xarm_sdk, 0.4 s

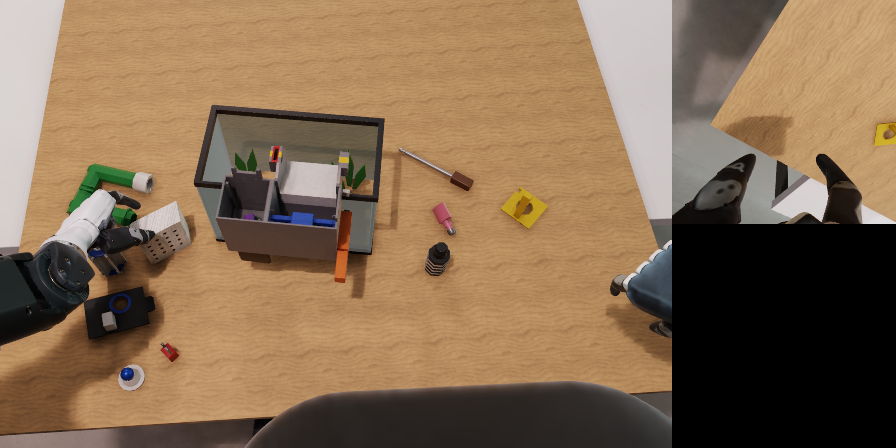R 333 -327 192, 13 -17 -98, 80 61 0, 46, tips 11 87 175, 12 148 182, -3 97 122, -22 100 124, -41 101 123. L 520 281 112, 27 -48 -83, 88 48 1, 44, tips -10 91 176, -11 150 186, 4 98 123, 23 100 124, 41 103 123. Camera 109 34 886, 45 -2 -89, -5 -100 0
right.set_servo_cartesian([332.7, -326.8, 192.4, 179.8, 12.4, 127.3])
right.set_gripper_position(407)
right.move_thumb(11.4, 87.5, 175.3)
right.move_index(11.7, 148.4, 182.4)
right.move_middle(-3.1, 97.0, 122.2)
right.move_ring(-22.5, 99.6, 124.1)
right.move_little(-41.1, 101.2, 123.4)
left.set_servo_cartesian([520.2, 281.4, 111.9, 179.7, 33.6, 118.4])
left.set_gripper_position(383)
left.move_thumb(-9.8, 91.2, 176.0)
left.move_index(-10.5, 149.5, 186.4)
left.move_middle(3.7, 98.0, 122.8)
left.move_ring(23.0, 100.4, 123.9)
left.move_little(41.5, 102.7, 123.2)

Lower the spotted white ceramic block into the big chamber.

right.set_servo_cartesian([332.7, -326.9, 192.1, 179.9, 12.4, 127.3])
right.set_gripper_position(440)
right.move_thumb(11.4, 87.6, 175.2)
right.move_index(11.7, 148.1, 182.4)
left.set_servo_cartesian([524.4, 274.6, 92.2, 179.8, 34.1, 118.0])
left.set_gripper_position(426)
left.move_thumb(-9.8, 91.6, 175.9)
left.move_index(-10.5, 149.4, 186.4)
left.move_little(41.4, 102.8, 123.0)
